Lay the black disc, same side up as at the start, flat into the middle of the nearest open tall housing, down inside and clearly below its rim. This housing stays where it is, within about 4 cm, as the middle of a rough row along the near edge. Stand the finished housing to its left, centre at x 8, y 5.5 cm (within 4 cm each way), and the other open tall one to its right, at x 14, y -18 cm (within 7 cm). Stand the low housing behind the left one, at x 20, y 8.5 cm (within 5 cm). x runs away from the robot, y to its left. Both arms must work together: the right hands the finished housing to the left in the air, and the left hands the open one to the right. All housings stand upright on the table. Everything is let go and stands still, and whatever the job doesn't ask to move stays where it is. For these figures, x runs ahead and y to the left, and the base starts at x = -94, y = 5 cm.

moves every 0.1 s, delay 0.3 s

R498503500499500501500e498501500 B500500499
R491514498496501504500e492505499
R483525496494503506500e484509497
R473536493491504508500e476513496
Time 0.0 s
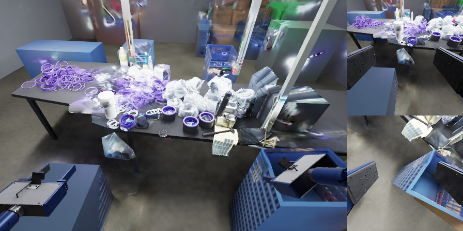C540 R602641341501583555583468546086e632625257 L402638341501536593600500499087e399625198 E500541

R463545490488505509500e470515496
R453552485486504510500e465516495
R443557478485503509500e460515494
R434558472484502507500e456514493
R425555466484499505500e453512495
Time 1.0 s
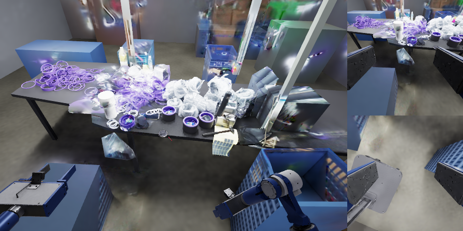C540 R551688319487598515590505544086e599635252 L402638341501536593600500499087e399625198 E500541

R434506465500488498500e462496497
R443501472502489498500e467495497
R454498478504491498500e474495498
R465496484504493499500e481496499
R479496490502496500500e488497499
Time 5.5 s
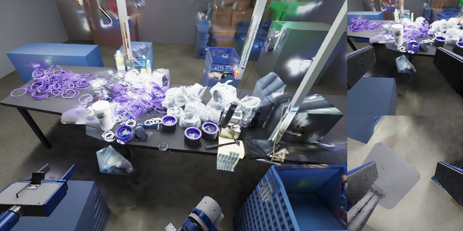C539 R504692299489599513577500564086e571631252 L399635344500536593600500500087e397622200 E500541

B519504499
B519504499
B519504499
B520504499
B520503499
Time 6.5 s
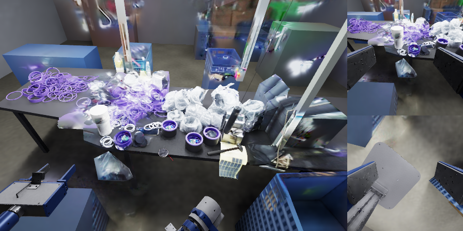C540 R508695291489599513577500564086e575635243 L403639336501536593600500499087e400626192 E500541

B520504499
B519504499
B519504499
B519504499
B519504499
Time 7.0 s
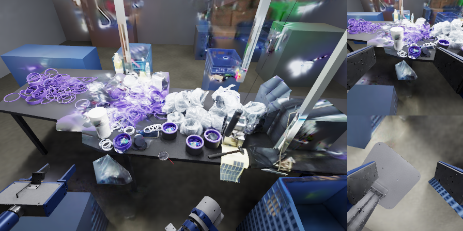C541 R505693291489599513577500564086e572632244 L401636336501536593600500499087e398623193 E500541

B520504499
B520504499
B520504499
B519504499
B519503499
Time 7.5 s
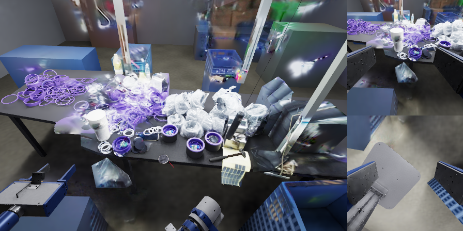C540 R505695293489599513577500564086e572635246 L400639338501536593600500499087e397626195 E500541

B519503499
B519503499
B519504499
B519504499
B519504499
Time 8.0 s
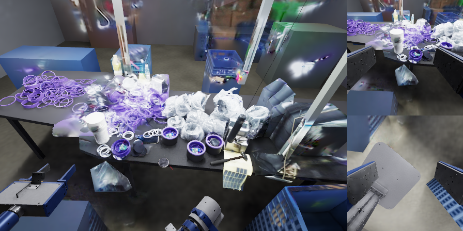C540 R506697296489599513576500564086e574636249 L401640340500536593600500500087e399627196 E500541

B520504499
B520504499
B520504499
B520504499
B519504499
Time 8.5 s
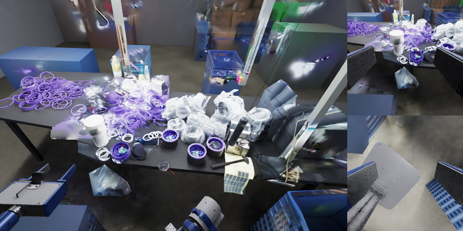C541 R505700289489599513578500563086e572640241 L400644334502536593600500498087e397631191 E500541

B519504499
B519504499
B519504499
B519504499
B519503499
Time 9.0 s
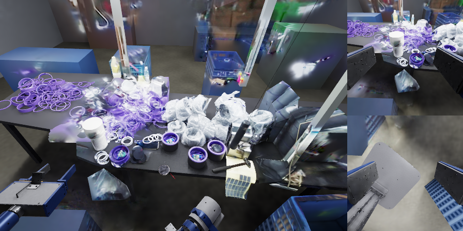C540 R507696293489599513577500564086e574636246 L402640338501536593600500499087e399627194 E500541

B519503499
B519503499
B520504499
B520504499
B520504499
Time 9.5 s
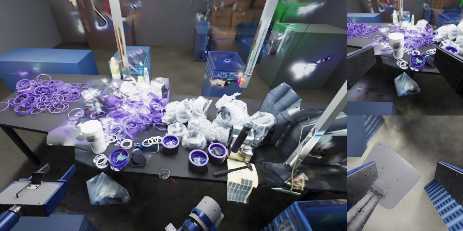C540 R506695291489599513577500564086e573634244 L401638336501536593600500499087e398625193 E500541

B520504499
B519504499
B519504499
B519504499
B519504499
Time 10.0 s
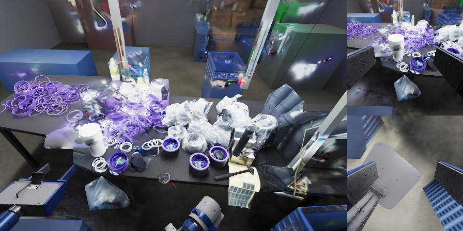C540 R504694294489599513577500563086e571634246 L399638339501536593600500498087e395625196 E500541

B519504499
B519504499
B519504499
B519504499
B519504499
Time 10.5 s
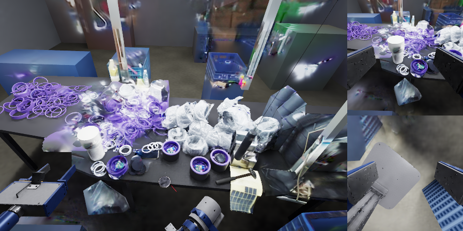C540 R502691291489599513577500564086e569630244 L397634336501536593600500499087e394621193 E500541

B520504499
B520503499
B520503499
B519503499
B519504499
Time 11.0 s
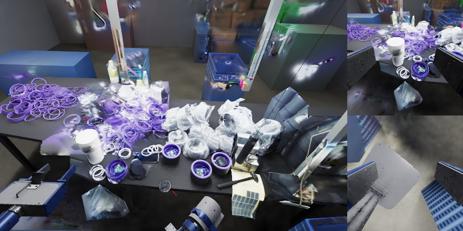C540 R509696290489599513577500563086e576636242 L404640336501536593600500499087e401627192 E500541

B519504499
B519504499
B519504499
B519504499
B519504499
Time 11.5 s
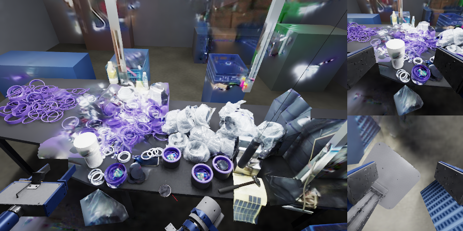C540 R504696293489599513577500564086e571635246 L399639338501536593600500499087e396626194 E500541

B520504499
B520504499
B520504499
B520504499
B519504499
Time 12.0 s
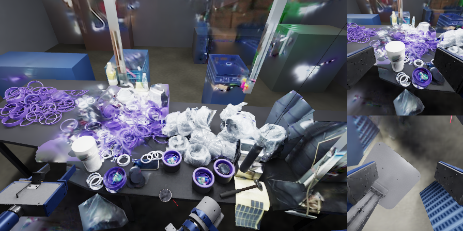C540 R505692293489599513577500564086e573632246 L400636337500536593600500499087e398623194 E500541

B519504499
B519504499
B519504499
B519503499
B519503499
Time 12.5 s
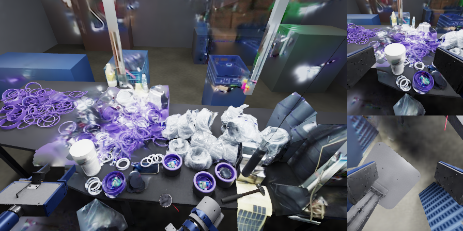C540 R507697292489599513577500564086e574636244 L403640337501536593600500499087e399627193 E500541

B519503499
B519504499
B519504499
B520504499
B520504499
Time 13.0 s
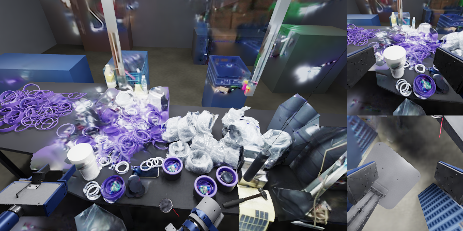C540 R504693290489599513577500564086e571633242 L399637335501536593600500499087e396624191 E500541

B520504499
B519504499
B519504499
B519504499
B519504499
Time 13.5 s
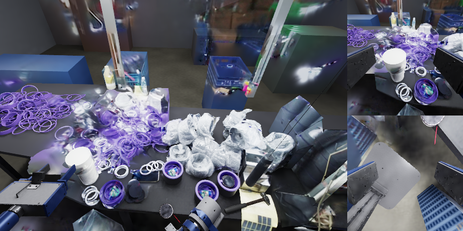C540 R506696294489599513577500564086e573635247 L401639338500536593600500500087e399626194 E500541

B519504499
B519504499
B519504499
B520504499
B520504499
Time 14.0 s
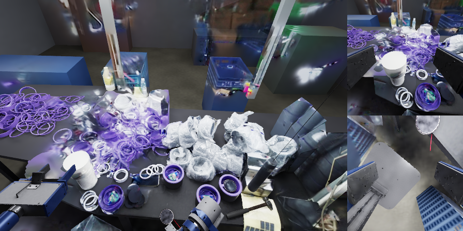C540 R504695294489599513577500563086e571635246 L399639340501536593600500499087e396626196 E500541

B520503499
B519503499
B519503499
B519504499
B519504499
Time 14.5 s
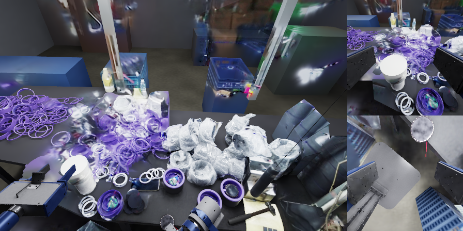C540 R507696292489599513577500564086e574635245 L402639337501536593600500499087e400626193 E500541

B519504499
B519504499
B519504499
B519504499
B520504499
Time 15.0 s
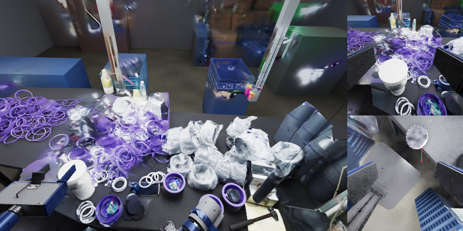C540 R502696295489599513577500563086e569636247 L398640340501536593600500498087e394627197 E500541

B520504499
B520504499
B519504499
B519504499
B519504499
